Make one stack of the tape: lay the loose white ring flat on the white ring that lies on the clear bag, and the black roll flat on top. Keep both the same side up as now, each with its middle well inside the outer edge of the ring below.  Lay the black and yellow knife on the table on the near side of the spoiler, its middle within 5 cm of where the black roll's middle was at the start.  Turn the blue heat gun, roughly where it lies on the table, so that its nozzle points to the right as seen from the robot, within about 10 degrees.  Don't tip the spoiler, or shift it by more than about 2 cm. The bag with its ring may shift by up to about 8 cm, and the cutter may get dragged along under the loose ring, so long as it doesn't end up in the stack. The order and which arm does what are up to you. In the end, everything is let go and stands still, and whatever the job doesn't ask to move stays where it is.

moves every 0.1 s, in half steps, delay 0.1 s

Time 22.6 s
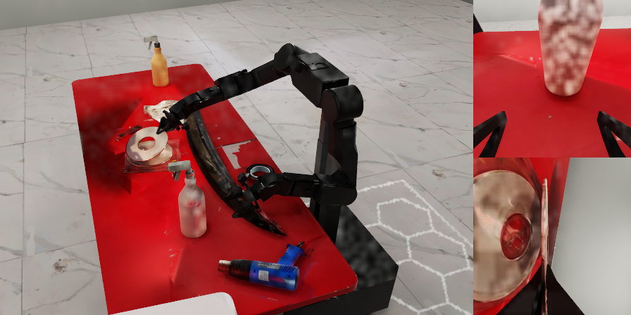C534 R409782712438536431476407473003e503743783 L490781582414538467465503594099e603789613

R508510503
R508510503
R508510503
R508508503
R508510503
R505506504
R503504503
R503502503
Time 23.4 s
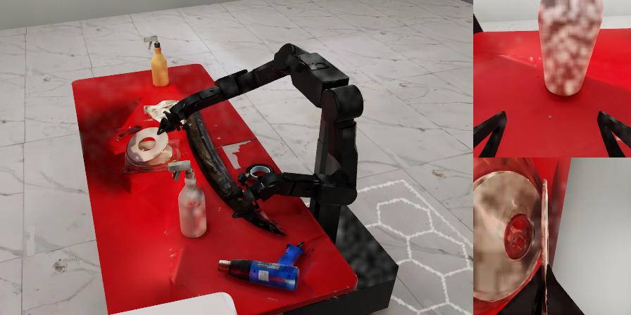C534 R409783712438537431475407473003e503743783 L490781582414538467465503594099e603789613

R504502501
R504502501
R503502503
R503504503
R503504503
R501502503
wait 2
R502502501500500500540
R500504500500500500540
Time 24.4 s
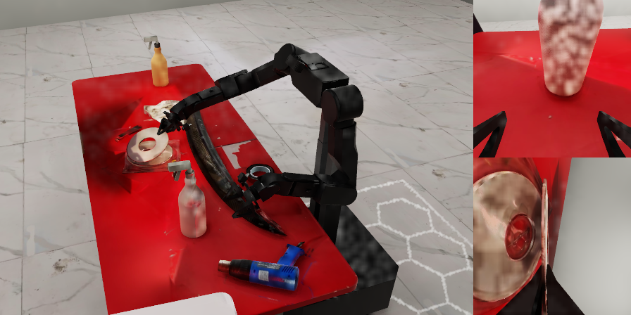C534 R409783712438537431475407473022e503743783 L490781582414538467465503594099e603789613

R500508500500500500540
R501510498500500500540
R501512498501500498540
R501514498501500498540
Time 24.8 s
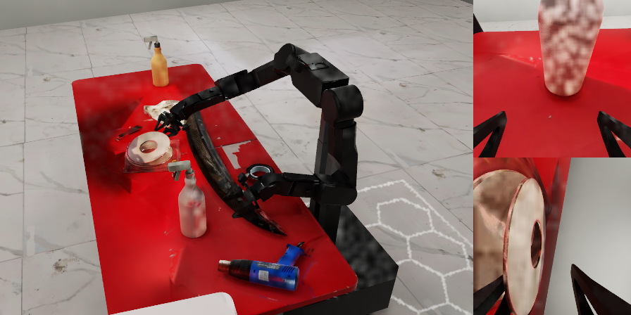C534 R409783712437536431476407473075e503743782 L490781582414538467465503594099e603789613

R499514497501500498525
R499512497500500500511
R505510504501500498500
R511508510
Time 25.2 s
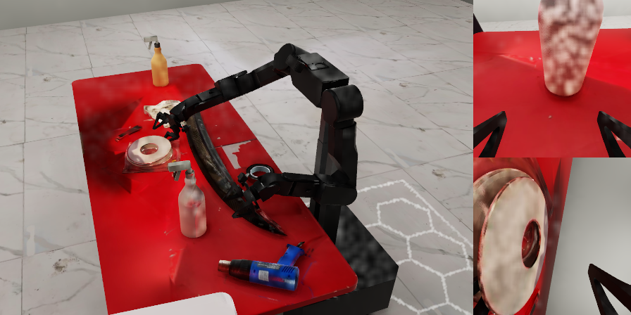C534 R409785712437537432476407473100e504744782 L490781582414538467465503594099e603789613

R525506526505498493500
R537502539509498493500
R537482552510500495500
R537474550508500495500
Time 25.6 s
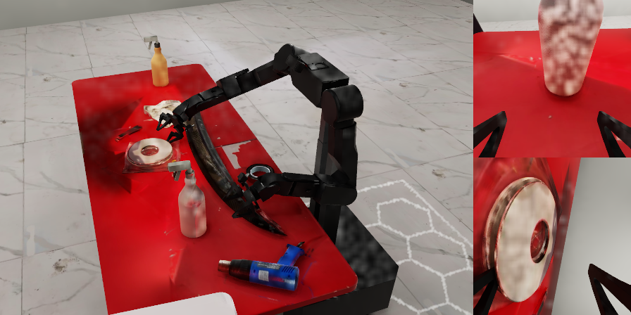C534 R416787718440545433470411467100e507740788 L490781582414538467465503594099e603789613

R530436530
R517402517
R542398483488504491500
R575420457478510477500
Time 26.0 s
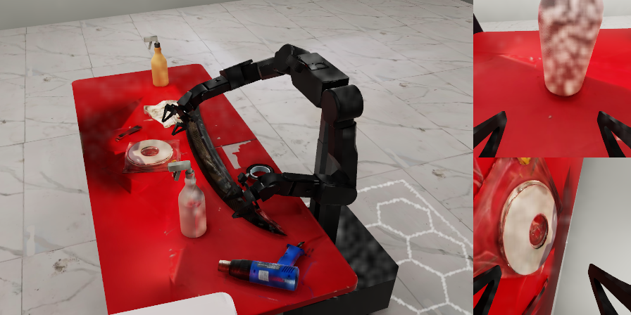C534 R420775722440547435462412471100e511734794 L490781582414538467465503594099e603789613

R609456427472506471500
R623484419470508466500
R622494421473512463500
R619492418473512463500
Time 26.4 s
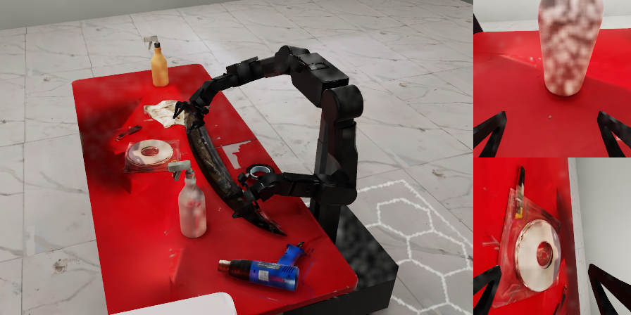C534 R441772709445550433438422493100e518735797 L490781582414538467465503594099e603789613

R622494410475512463500
R622502415478516462500
R622502415480518461500
R622504415483518460500
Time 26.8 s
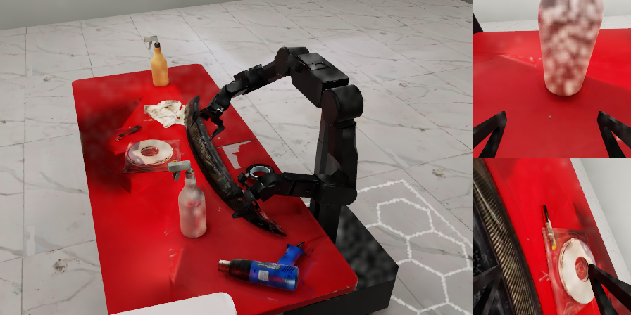C534 R464774694450556435418444515100e524747794 L490781582414538467465503594099e603789613

R623504413483518460500
R629510415482518457500
R634514412482516455500
R631512415482518455500
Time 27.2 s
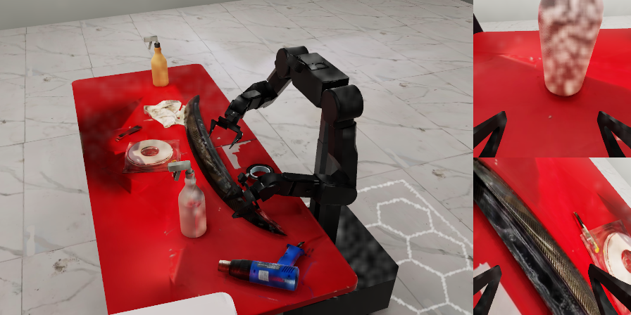C534 R485777680456565439411473535100e533765781 L490781582414538467465503594099e603789613

R619512420485516460500
R611522428493516461500
R583534447505510470500
R564542457510502478500
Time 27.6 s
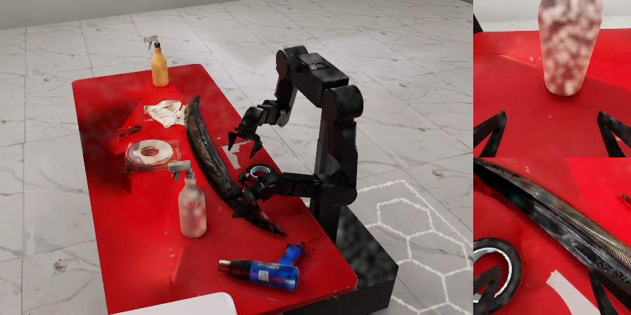C534 R505782666466573441412498547100e544781764 L490781582414538467465503594099e603789613

R535542479516500486500
R526542488515500488500
R513522492506500494500
R508510495e491498501
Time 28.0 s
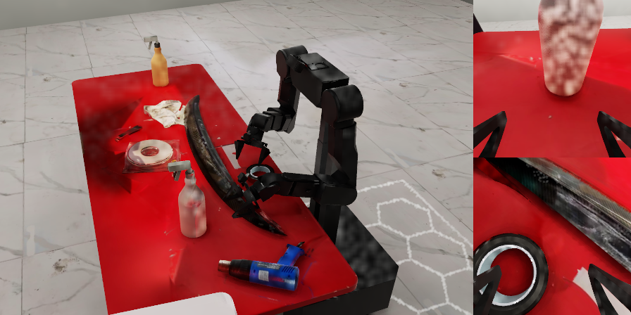C534 R510788664470580448412499548100e548785757 L490781582414538467465503594099e603789613

R504506501e492496505
R502504501
R496504505
R496504505
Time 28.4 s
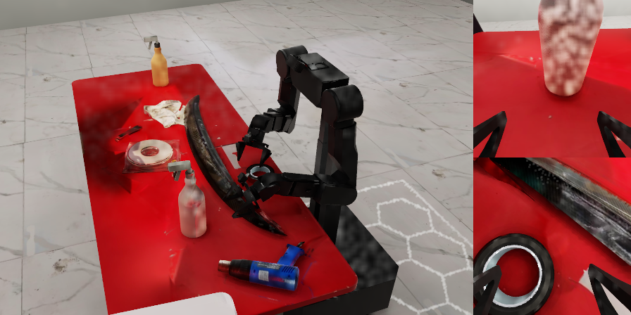C534 R511789663471580448412500548100e548785756 L490781582414538467465503594099e603789613

R496504505
R496504505
R496504505
R496502505
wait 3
